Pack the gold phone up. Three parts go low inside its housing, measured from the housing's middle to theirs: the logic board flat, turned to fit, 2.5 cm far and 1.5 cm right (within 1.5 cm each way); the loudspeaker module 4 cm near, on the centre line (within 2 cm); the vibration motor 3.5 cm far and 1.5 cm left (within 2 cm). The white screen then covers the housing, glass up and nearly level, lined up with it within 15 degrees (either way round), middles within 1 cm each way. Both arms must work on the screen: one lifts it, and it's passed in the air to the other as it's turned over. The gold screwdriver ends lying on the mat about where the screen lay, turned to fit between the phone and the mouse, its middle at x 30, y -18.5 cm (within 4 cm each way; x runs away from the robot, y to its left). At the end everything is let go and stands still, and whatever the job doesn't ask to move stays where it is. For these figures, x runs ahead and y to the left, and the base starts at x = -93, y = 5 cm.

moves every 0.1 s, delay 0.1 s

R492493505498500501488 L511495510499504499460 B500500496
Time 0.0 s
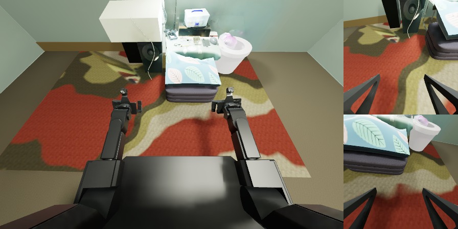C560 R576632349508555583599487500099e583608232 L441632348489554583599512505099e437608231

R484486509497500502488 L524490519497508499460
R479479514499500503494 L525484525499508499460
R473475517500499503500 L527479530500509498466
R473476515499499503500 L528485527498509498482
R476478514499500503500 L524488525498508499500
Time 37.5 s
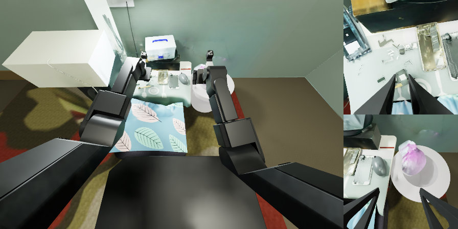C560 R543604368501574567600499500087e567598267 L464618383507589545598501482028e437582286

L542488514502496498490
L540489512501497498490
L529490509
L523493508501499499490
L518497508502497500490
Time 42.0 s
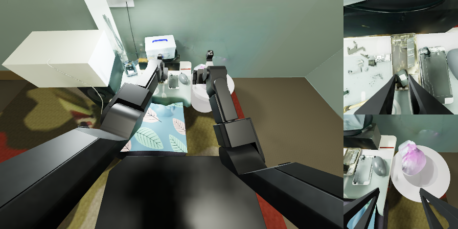C560 R543604368501574567600499500087e567598267 L483624389503588548600501492028e453577294

L508502498
L507501499
L507501498
L507501499
L507501499
L507501499
L508500499
L508500499
L508500499
L507500499
L506500499
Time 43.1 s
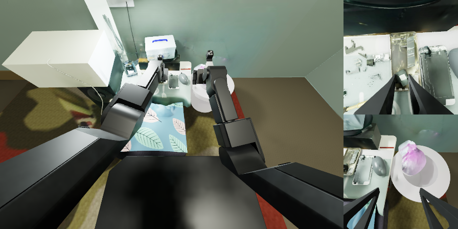C560 R543604368501574567600499500087e567598267 L483625389503588548600501492028e453577294

L505499499
L504499499
L504499500
L504499500
L504499500
L504499500
L504499499
L504499499
L504499500
L504500500
L504499500
L504500499
L504499499
L504500499499500499514
L504499500500500499508
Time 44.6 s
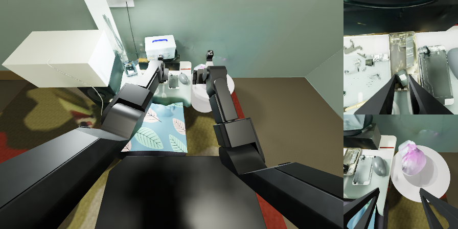C560 R543604368501574567600499500087e567598267 L484625389503588548600501492029e453577294

L504499500500500499505
L504499500
L504499500
L504499500
L504488499
L504477498
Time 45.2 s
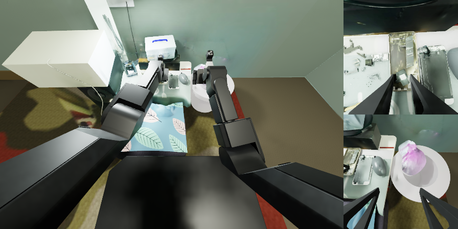C560 R543604368501574567600499500087e567598267 L484625388503589546600501492036e453577294

L501468500
L496469500
L480481497506494501514
L462491496509488503514
L466505491505491502507
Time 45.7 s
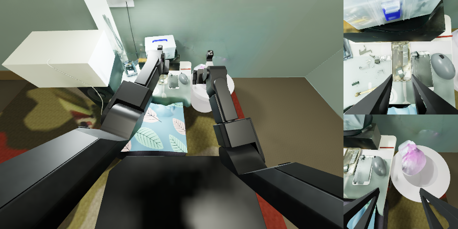C560 R543604368501574567600499500087e567598267 L484611389502586551600500496045e452578293

L467512488504492501500
L462507490506489501500e481515482
L461504491506490501500e480512483
L459505491506491502500
L462506489507489501500
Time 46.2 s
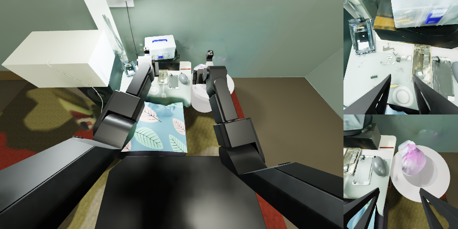C560 R543604368501574567600499500087e567598267 L468611387491580560599501513049e445584286

L466507488505490501500
L461507489505490502500
L460505492507489502500
L464507490505490501500
L476509490502494501500
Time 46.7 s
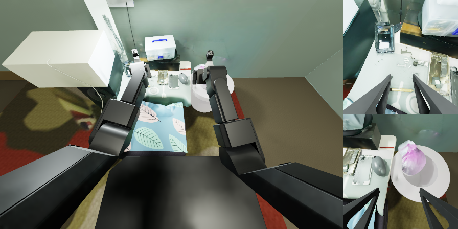C560 R543604368501574567600499500087e567598267 L454611384480572567596500529049e442588281

L482512492500496501500
L484515493
L484518493
L486522491
L487522491498498500500
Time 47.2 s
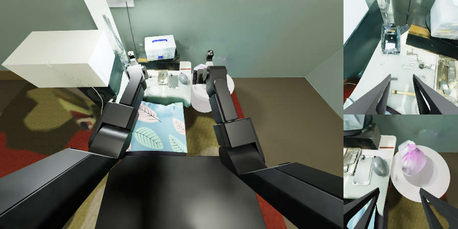C560 R543604368501574567600499500087e567598267 L450613384477569569594499533049e441589279

L489521492
L490520492498498501500
L491520492497498500500
L493519492497499500500
L493516492
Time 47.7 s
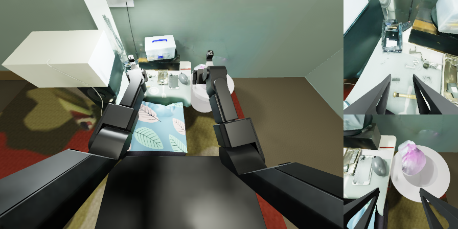C560 R543604368501574567600499500087e567598267 L449617384476569569594500534049e441590278

L494514492
L494512492
L494512492
L494512492
L495512492
L495512492
L496509494
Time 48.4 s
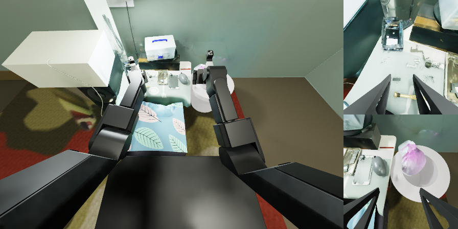C560 R543604368501574567600499500087e567598267 L448619383476569568594500534049e441590277

L496505496
L496505497
L497504497
L497504497
L497504497
L497504497
L497504497
L497503498
L498502499
L498500500
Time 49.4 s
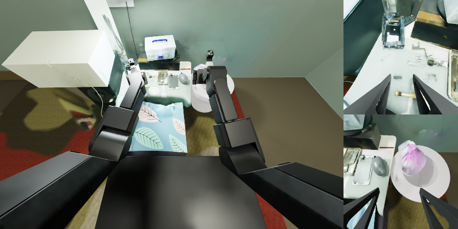C560 R543604368501574567600499500087e567598267 L448621382476570567594500534049e441591276

L498500500
L498500500
L498500500
L498500500
L498500500
hold
L498500500
L497503499500500500492
L497505497500501500492
L496507496
L496508496
L497506499
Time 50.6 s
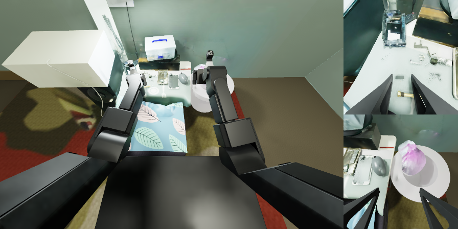C560 R543604368501574567600499500087e567598267 L446623381476570567594500533041e440592275

L498504500
L498504499
L499504500
L499506499
L499507499
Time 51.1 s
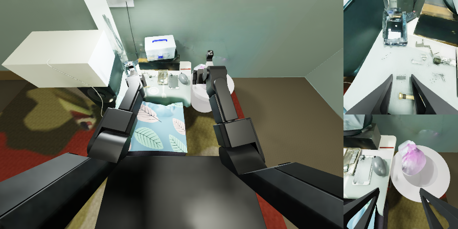C560 R543604368501574567600499500087e567598267 L446624381476570567594500533041e440592275

L500506499
L501506499
L501506499
L501507499
L502507498
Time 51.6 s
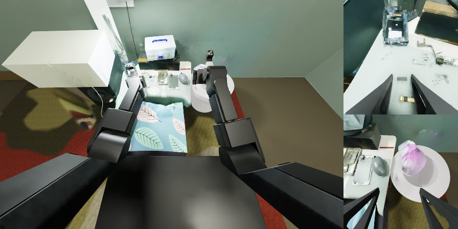C560 R543604368501574567600499500087e567598267 L445626382476569568594500533041e440592275

L500500500500500500500
hold
L500499499
hold
L500499500500500500469
L500500500500500500469
L500489499500500500483
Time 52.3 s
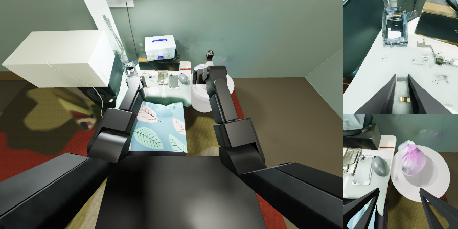C560 R543604368501574567600499500087e567598267 L445626382476569568594500533024e440592275

L500478498500500500490
L503471501502501501490
L507467504504501501490
L521475513504506501490
L533481522505511502490
